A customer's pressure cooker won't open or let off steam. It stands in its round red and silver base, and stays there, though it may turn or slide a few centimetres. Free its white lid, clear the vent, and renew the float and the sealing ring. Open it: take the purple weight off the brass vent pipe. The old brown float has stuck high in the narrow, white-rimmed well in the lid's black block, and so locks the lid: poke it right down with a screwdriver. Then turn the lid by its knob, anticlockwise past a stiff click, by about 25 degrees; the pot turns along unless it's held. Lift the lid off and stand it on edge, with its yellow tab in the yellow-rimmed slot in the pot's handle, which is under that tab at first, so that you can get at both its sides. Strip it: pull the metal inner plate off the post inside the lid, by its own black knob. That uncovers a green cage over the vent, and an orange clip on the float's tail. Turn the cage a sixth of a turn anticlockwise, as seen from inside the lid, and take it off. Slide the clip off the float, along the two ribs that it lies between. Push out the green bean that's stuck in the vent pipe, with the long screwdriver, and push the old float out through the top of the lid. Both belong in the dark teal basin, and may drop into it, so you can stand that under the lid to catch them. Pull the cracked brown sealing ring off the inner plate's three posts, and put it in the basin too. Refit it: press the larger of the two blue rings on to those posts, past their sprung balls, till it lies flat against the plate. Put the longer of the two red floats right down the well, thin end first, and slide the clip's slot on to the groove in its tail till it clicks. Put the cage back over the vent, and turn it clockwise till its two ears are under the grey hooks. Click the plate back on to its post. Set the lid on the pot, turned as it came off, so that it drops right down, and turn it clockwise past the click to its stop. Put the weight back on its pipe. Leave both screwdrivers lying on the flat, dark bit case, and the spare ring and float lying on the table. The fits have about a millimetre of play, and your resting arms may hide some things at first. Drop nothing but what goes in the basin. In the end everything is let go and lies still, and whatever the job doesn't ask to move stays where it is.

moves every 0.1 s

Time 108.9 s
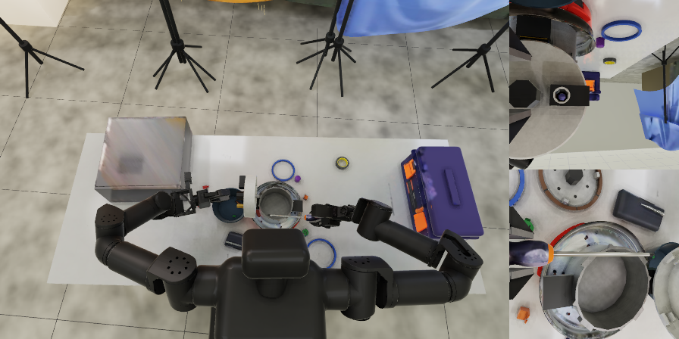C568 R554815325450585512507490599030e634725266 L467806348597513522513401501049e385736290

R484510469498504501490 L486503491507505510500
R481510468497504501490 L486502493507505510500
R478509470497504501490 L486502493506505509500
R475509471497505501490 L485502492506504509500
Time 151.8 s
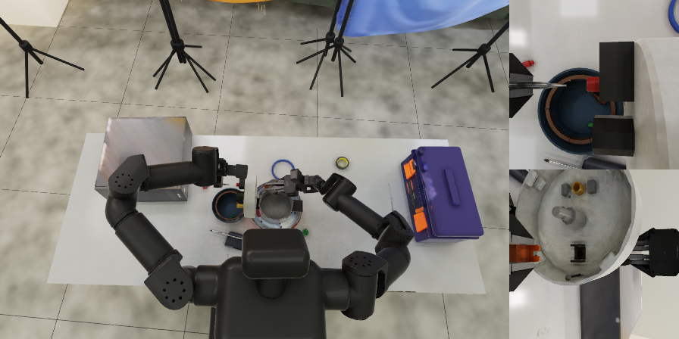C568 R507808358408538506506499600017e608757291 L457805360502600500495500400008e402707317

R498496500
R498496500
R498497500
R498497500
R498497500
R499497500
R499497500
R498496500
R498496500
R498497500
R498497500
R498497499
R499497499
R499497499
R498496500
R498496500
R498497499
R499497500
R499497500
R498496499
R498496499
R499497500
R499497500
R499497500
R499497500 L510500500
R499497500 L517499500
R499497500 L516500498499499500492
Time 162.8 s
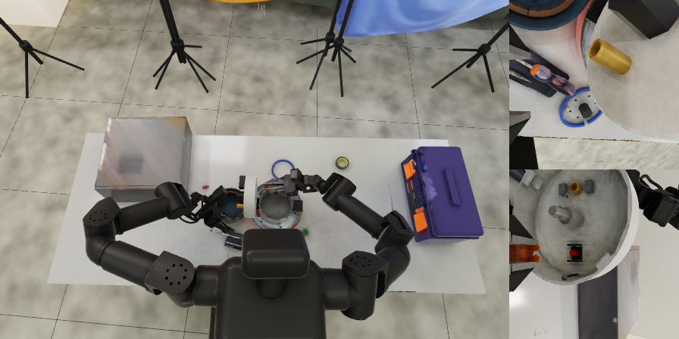C568 R506807358407537505505499600017e608757291 L471817317568569474523447419053e382726290

L497490515490487490500
L497490515490487490500e498506493
L496490514490488490500e499507493
L497490514490488489500
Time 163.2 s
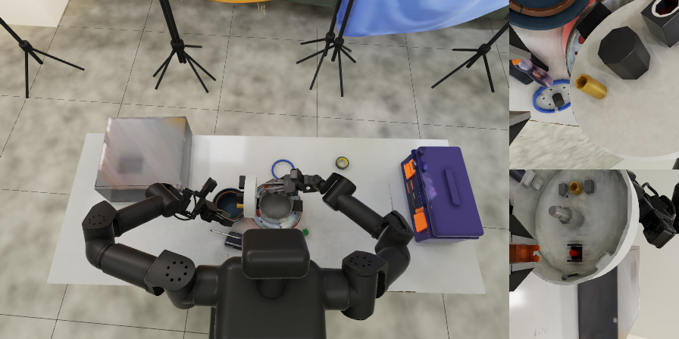C568 R506807358407537505505499600017e608757291 L470812324583551479527429435053e382728288

L497491515490487489500
L497493516490487490500
L497493516490488490500
L498493517490488490500
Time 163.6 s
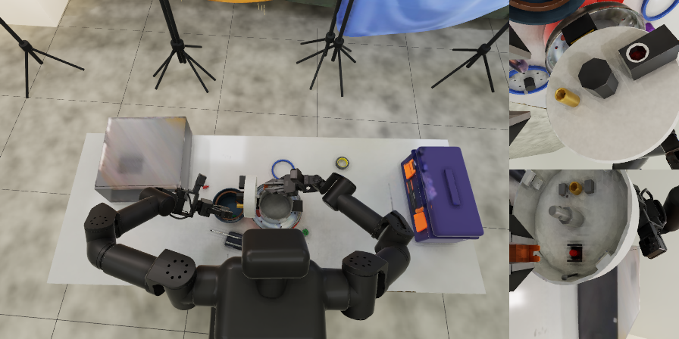C568 R506807358407537505505499600017e608757291 L470808330593535489526416453053e382730288

L499494518490488490500
L499495518490488490500
L499496519490488490500
L499496520491488489500
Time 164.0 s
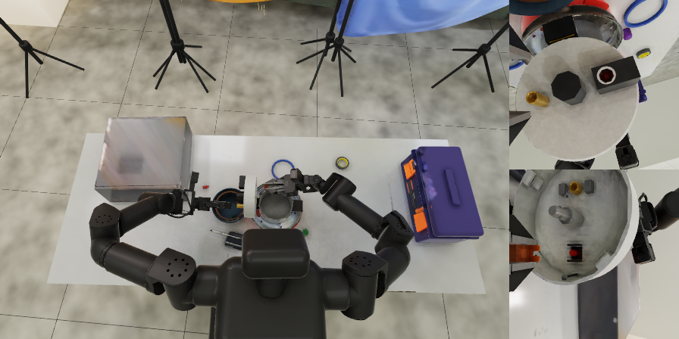C568 R506807358407537505505499600017e608757291 L470806338598520502519406471053e384733289

L500497521491488489500
L500498521490488490500
L500499519491489491500
L500499516493491492500
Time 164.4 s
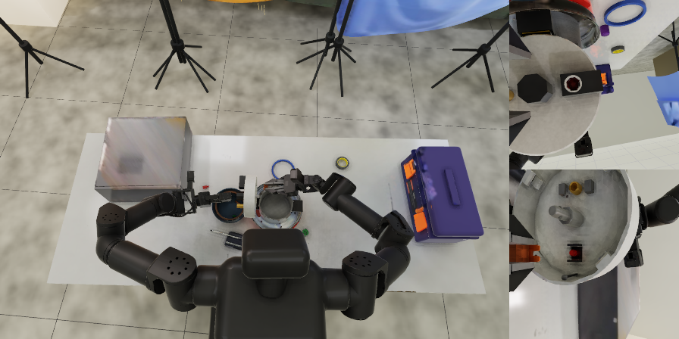C568 R506807358407537505505499600017e608757291 L470804347598507517509401487053e386737291

L500499512494493494500
L500499507496496497500
L500499506497497497500
L500499507497497496500
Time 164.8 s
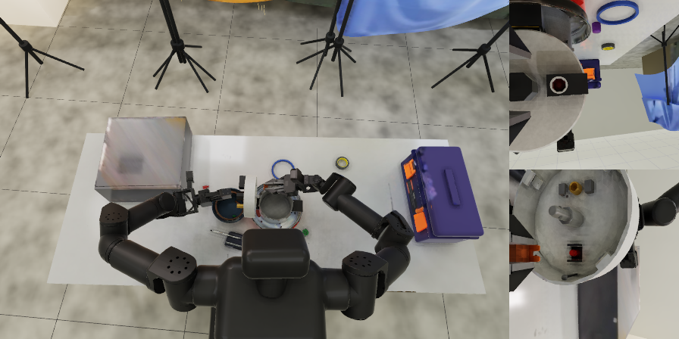C568 R506807358407537505505499600017e608757291 L470804350597503522505400493053e387738292

L500499507497496496500
L500499507497496497500e501507497
L500499507497496497500
L500499508497496496500
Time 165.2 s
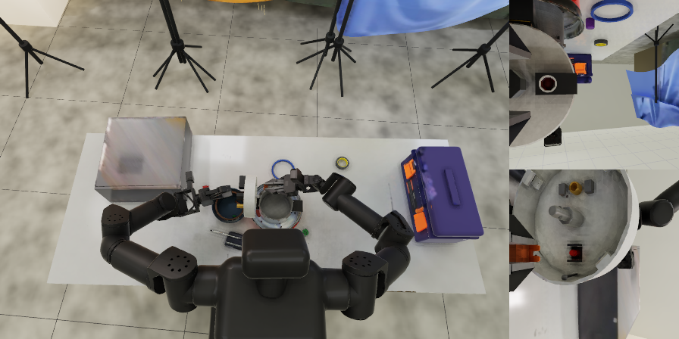C568 R506807358407537505505499600017e608757291 L470804353596499528500400498053e387740291

L500500504498498498500
hold
hold
hold
L510499500501500500495
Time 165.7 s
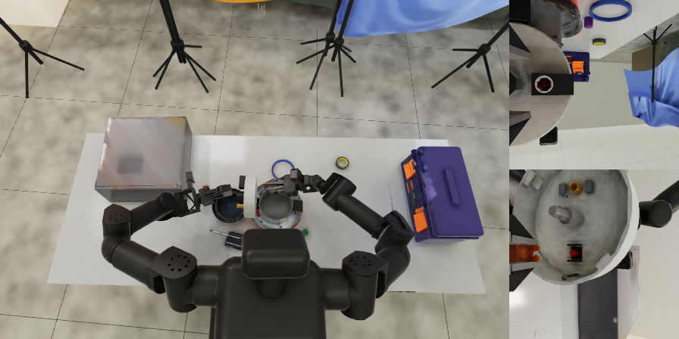C568 R506807358407537505505499600017e608757291 L471804354595498530498400500052e388741292

L519500499501500500494
L520500498
L516500498
L513499499
